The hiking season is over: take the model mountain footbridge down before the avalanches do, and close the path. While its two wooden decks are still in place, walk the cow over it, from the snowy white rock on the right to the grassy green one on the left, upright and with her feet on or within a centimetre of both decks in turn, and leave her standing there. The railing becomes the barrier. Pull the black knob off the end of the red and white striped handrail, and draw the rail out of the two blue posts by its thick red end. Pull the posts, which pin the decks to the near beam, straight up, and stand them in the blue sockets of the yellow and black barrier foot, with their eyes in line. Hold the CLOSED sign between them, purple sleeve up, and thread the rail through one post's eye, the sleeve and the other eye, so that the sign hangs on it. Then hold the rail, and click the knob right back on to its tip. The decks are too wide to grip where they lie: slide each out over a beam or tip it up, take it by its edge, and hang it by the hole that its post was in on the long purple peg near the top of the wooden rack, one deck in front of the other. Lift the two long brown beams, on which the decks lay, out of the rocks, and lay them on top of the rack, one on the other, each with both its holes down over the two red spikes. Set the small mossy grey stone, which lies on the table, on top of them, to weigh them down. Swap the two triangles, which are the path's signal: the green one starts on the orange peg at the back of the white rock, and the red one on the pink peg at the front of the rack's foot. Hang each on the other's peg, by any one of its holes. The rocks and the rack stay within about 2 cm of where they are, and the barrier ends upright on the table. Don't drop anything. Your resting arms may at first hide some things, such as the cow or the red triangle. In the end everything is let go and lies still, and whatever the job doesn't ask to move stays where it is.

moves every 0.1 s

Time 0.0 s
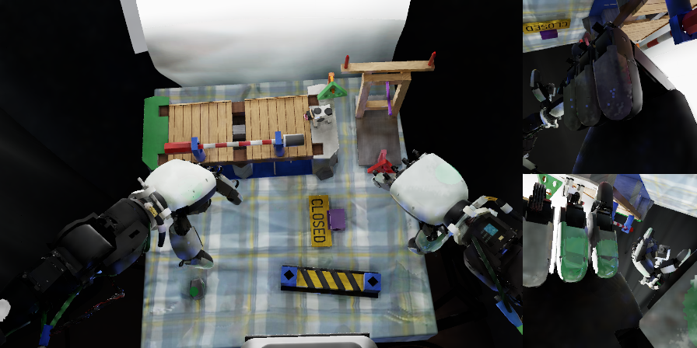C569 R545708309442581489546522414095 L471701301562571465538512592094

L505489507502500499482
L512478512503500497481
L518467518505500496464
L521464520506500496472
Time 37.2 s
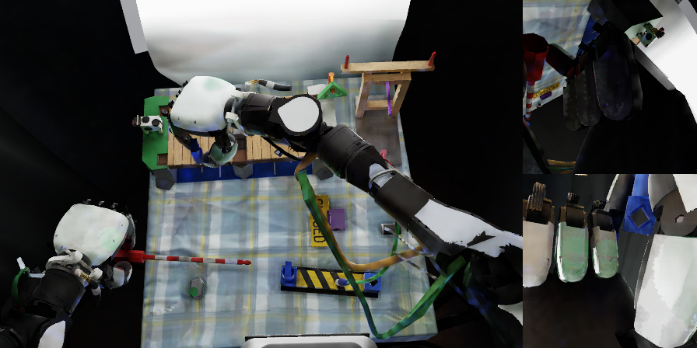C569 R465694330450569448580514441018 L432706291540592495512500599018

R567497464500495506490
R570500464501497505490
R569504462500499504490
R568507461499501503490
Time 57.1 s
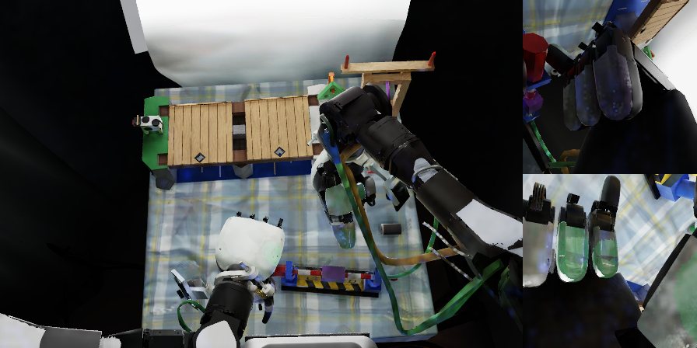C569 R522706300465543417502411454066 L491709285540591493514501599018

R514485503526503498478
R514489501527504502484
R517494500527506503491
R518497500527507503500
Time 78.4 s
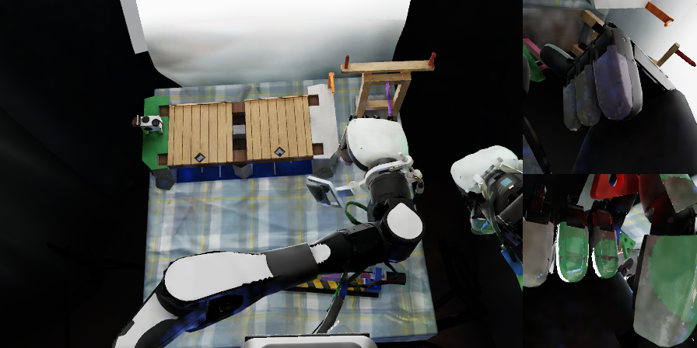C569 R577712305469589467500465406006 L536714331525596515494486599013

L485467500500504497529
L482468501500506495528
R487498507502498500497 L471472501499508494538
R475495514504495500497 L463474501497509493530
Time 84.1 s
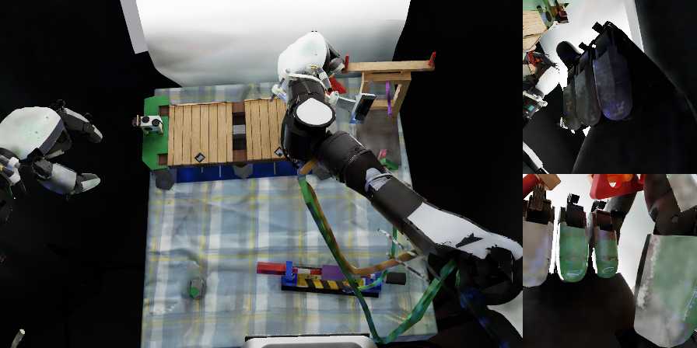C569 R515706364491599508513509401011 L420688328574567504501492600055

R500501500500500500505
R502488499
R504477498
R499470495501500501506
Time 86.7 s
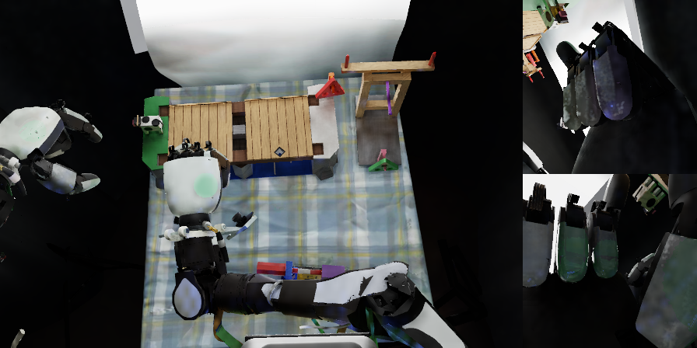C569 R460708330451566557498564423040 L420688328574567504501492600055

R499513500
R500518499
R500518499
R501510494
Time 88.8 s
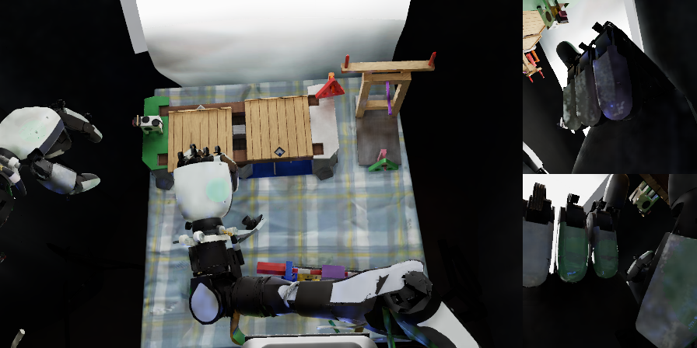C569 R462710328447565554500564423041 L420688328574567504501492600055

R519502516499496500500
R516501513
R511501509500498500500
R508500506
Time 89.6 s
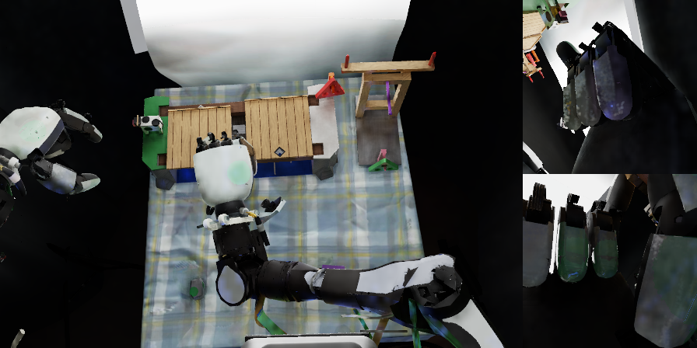C569 R470710335444565552504564424018 L420688328574567504501492600055

R499504498498500500486
R499505498498499500486
R500504499
R500504499
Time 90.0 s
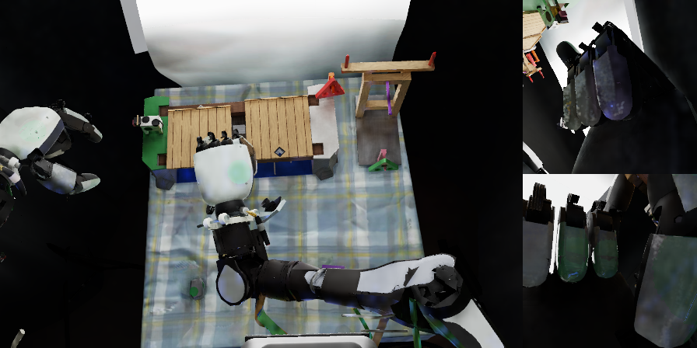C569 R470709335444565551504564423018 L420688328574567504501492600055

R499504498
R500504498
R500503499
R500503499
R500503499
R501503499
R501489502
R500474504
R499464509
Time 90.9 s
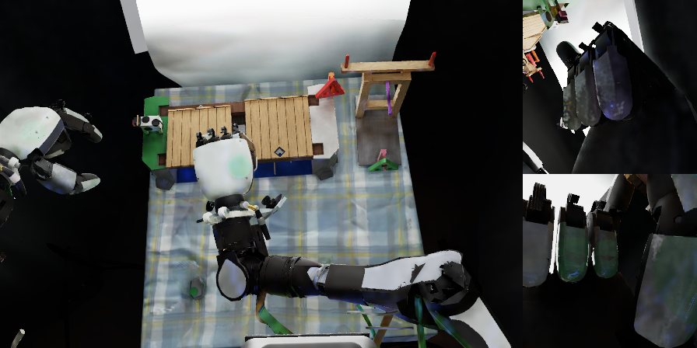C569 R470707335444568548505561421016 L420688328574567504501492600055

R499458514503501501490
R499458521504501501490
R499461524503501501494
R500463524503501501500
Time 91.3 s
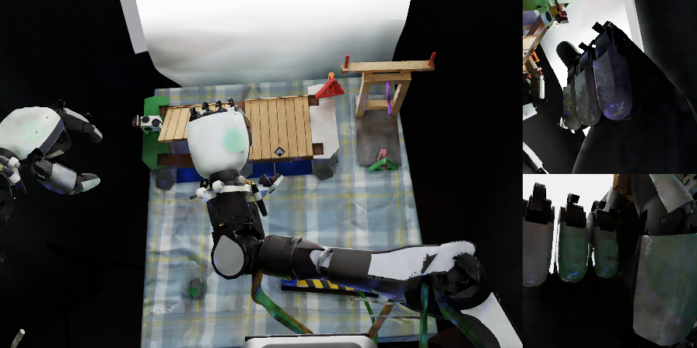C569 R469696341443568546505559419005 L420688328574567504501492600055

R501459524505502501500
R502454517506502500500
R502449510506501500500
R503461506506501501500
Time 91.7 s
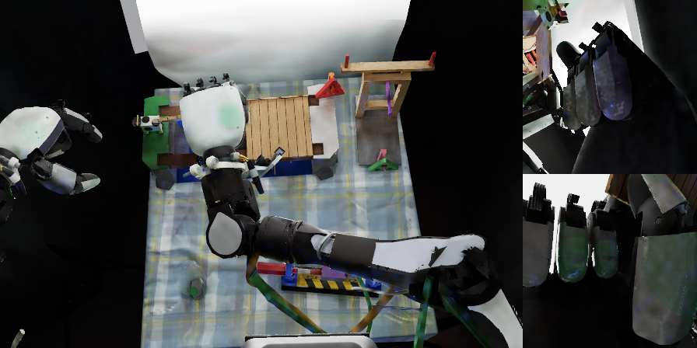C569 R468686345443568546505559419000 L420688328574567504501492600055

R502474505506501501500
R503483504505502500500
R503486504504502500500
R502485505505502501500
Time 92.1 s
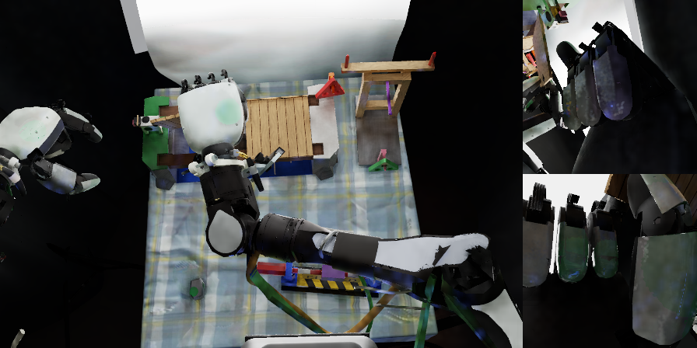C569 R468684344443568545506559419000 L420688328574567504501492600055

R503483505506502501500
R503487504504502500500
R501493502
R500497501
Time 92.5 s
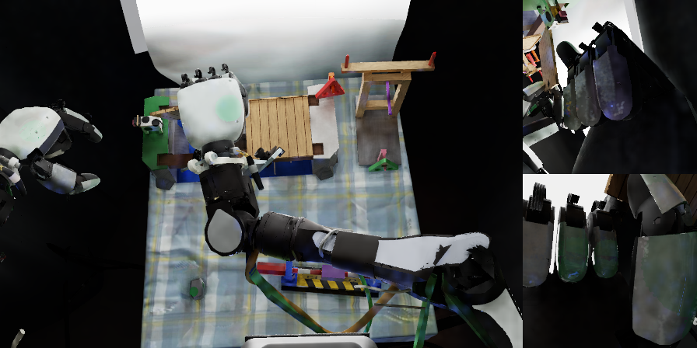C569 R469681345443566549505562421000 L420688328574567504501492600055

hold
hold
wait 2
R514496496499498502500
R528493491498495504500
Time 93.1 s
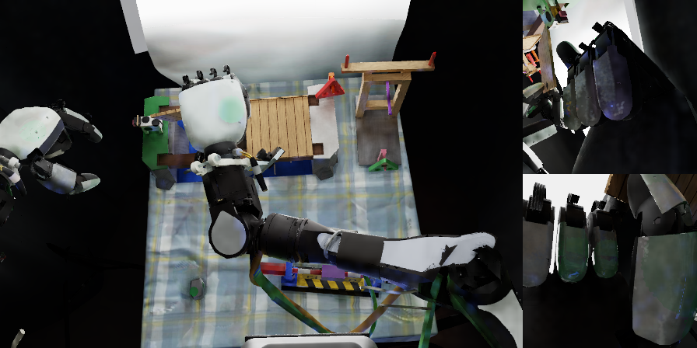C569 R469681345442566548505562421000 L420688328574567504501492600055

R552489487498495505500
R570486485497496506500
R579485483497498506500
R581485482497500505500
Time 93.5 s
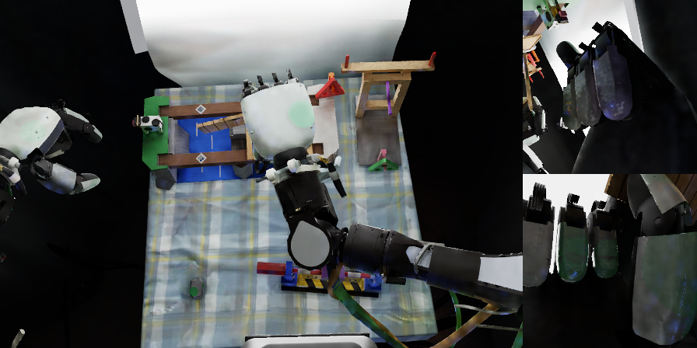C569 R492675337432561540505559419000 L420688328574567504501492600055

R580484481498503505500
R578483480498504505500
R577484480498506504500
R578484480498508504500
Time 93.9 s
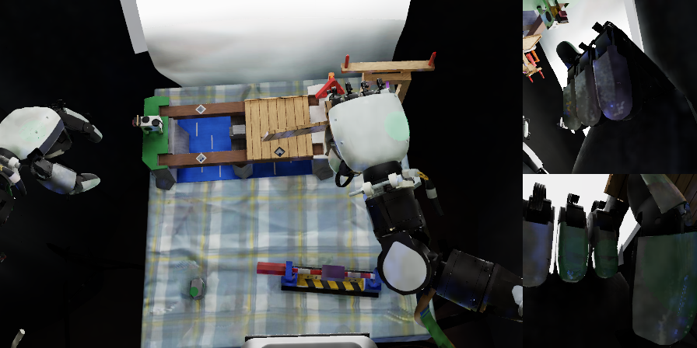C569 R518669328428556541497556417000 L420688328574567504501492600055

R576484480499509504500
R576484480499510503500
R565500492497510500500
R554513505495509497500
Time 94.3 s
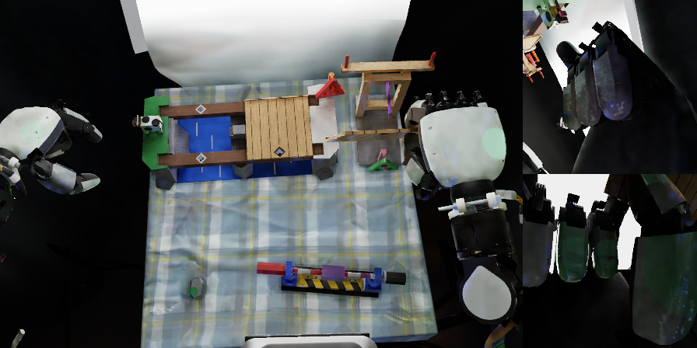C569 R541664323430553548486555418000 L420688328574567504501492600055

R533535523493506493500
R517549536491503491500
R506556539490502491500
R501556536491501493500
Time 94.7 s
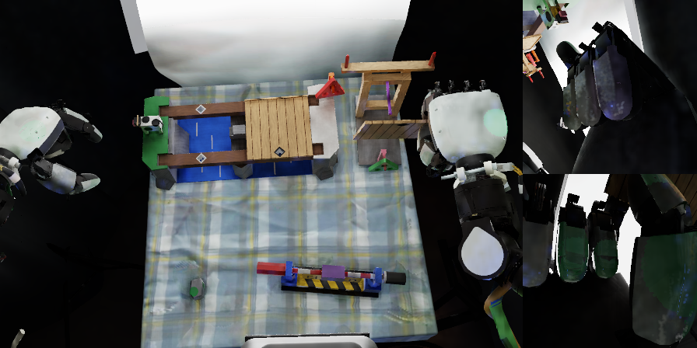C569 R551682334440567544486546412000 L420688328574567504501492600055

R499550524492501496500
R499545514491500498500
R498532510493500499500
R499522510495500499500
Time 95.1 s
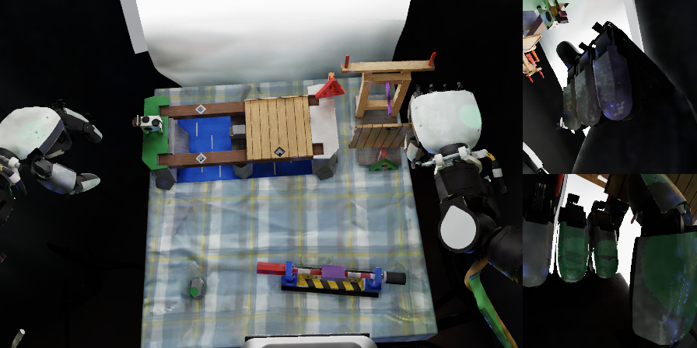C569 R551697340442572537488537408000 L420688328574567504501492600055

R500509511497500500500
R500503511
R500500507
R500500503
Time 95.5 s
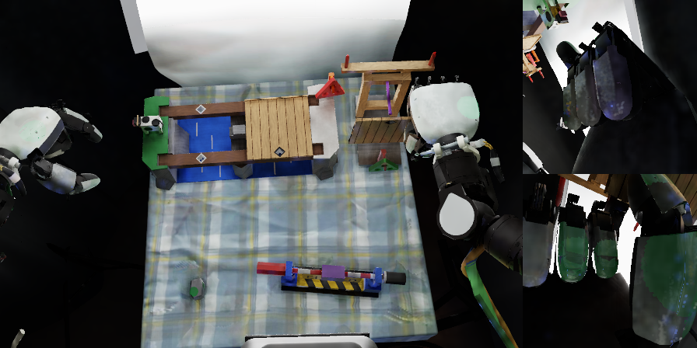C569 R551698343441573536487535407000 L420688328574567504501492600055

hold
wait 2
R501501502499501500500
R501501503
R500501505
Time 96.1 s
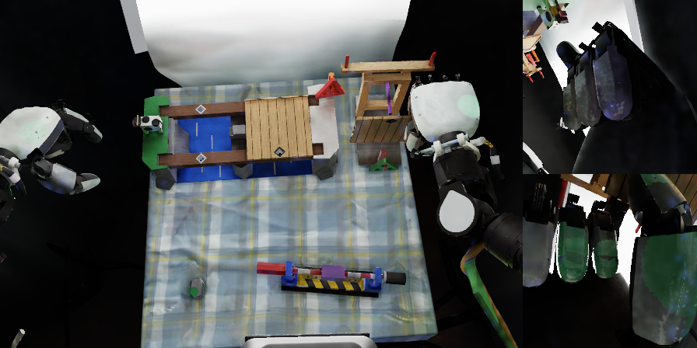C569 R551699344442573536487535407000 L420688328574567504501492600055

R499501505
R499501506
R499500506
R500500506
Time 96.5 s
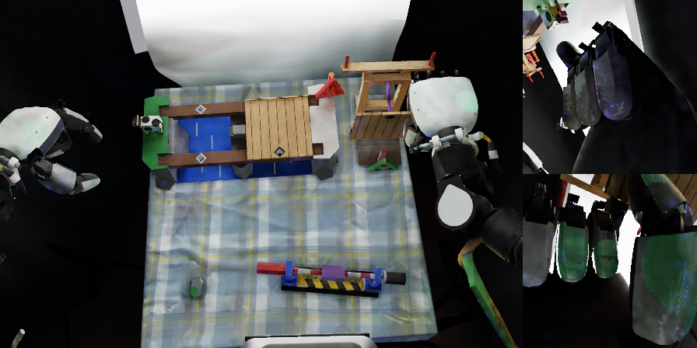C569 R551699346442573536487535407000 L420688328574567504501492600055

R500500507
R500501504
hold
hold
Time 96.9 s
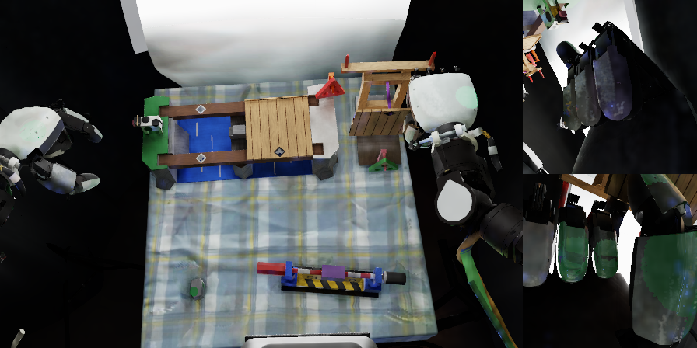C569 R551699347442573536487535407000 L420688328574567504501492600055

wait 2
R500501508
R500501516
R499501520
R499501521
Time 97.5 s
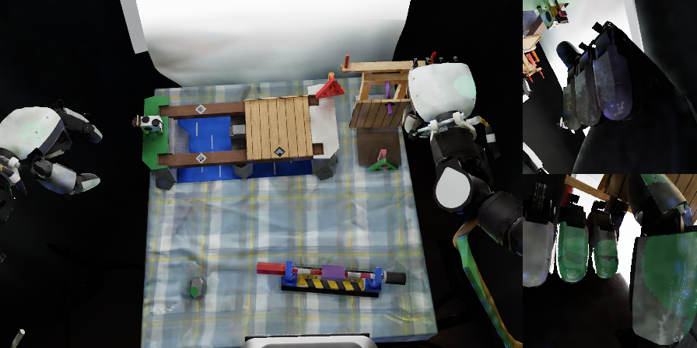C569 R552699352442574536487535407000 L420688328574567504501492600056

R499502513500501500500
R501503505
R500502500500501500522
R501501500500501500522
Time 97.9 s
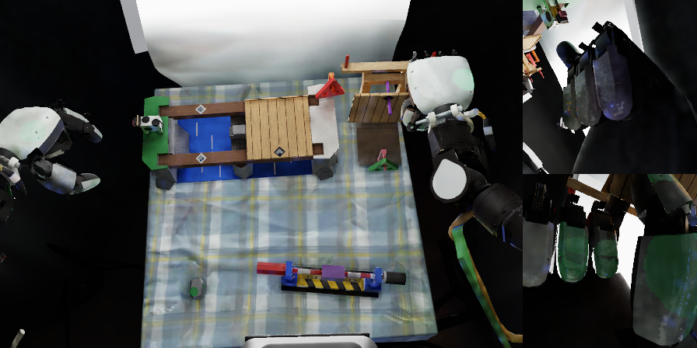C569 R552699355443573537486535408006 L420688328574567504501492600056

R500501500500500500518
R499501499500500500511
R500501499500500500508
R499501499500500501506
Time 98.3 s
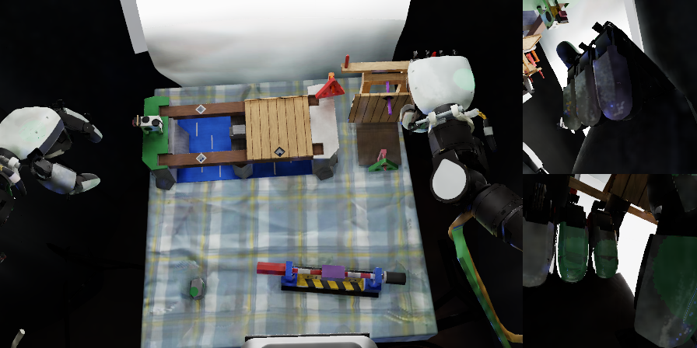C569 R552699355443573537485536408016 L420688328574567504501492600056

R500501500500500500505
hold
hold
R504489499
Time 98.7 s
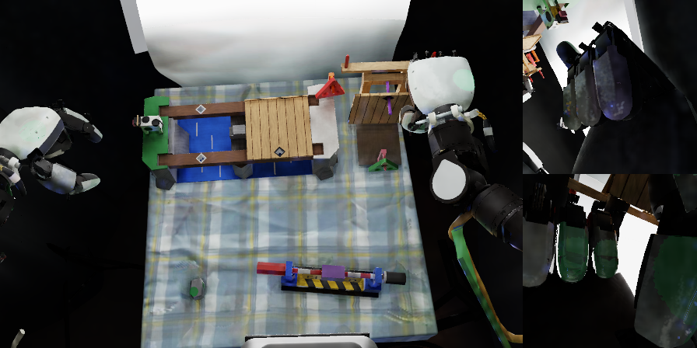C569 R552699355443573537485535408016 L420688328574567504501492600056

R508477498
R504469495501499502509
R500467493503498502509
R476474485505495502526
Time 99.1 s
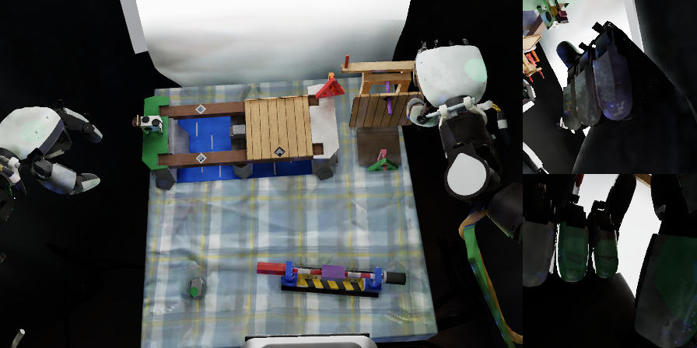C569 R552689354442572538487538408022 L420688328574567504501492600056

R454481478507492503525
R438500473505490501519
R435515471503489498512
R435526471502489498509
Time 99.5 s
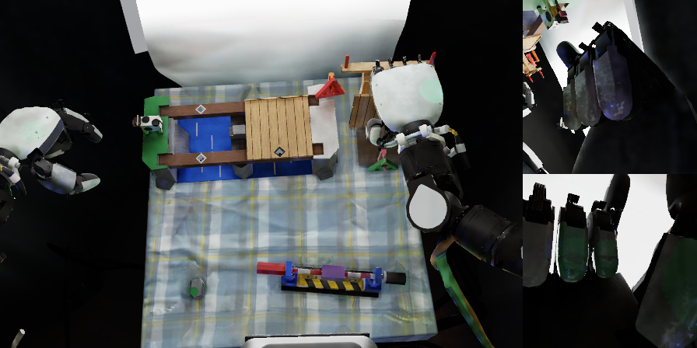C569 R535687347439570538495545411038 L420688328574567504501492600056

R435531472501489499507
R437532473501490500506
R437532473501491500505
R446527476501493501505
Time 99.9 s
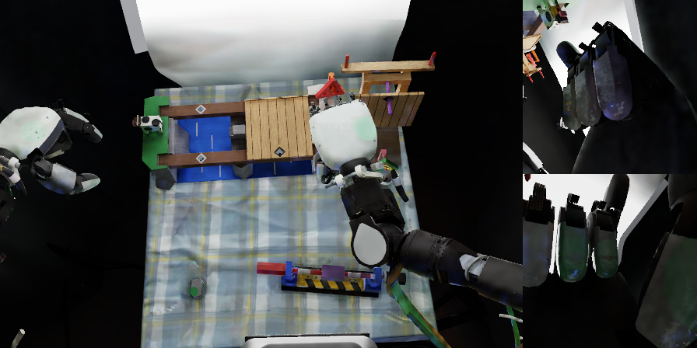C569 R510700337436570531508547412040 L420688328574567504501492600056

R454522480500494502500
R468515486500496501500
R480510492
R488507496501500501500
